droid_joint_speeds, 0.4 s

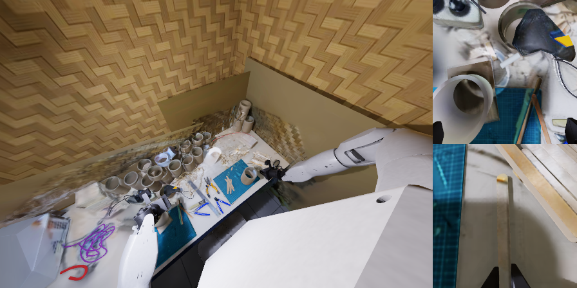R joints -15 -71 91 81 -93 27 2, 276 -493 15, 65 16 -75, 1 -98 -20, 9. L joints -9 33 -21 -116 78 54 -59, 442 213 229, 42 0 -91, 0 -100 0, 89. Torso joints -132. Base. Head -35 56. Camera 184 14 944, 46 -33 -82, -58 -81 0

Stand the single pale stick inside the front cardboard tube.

[0.00, -0.03, 0.00, 0.04, 0.01, 0.00, -0.01, 0.94, 0.00, 0.00, 0.00, 0.00, 0.00, 0.00, 0.00, 0.01, 0.000, 0.000, 0.000, 0.000, 0.00, 0.00]
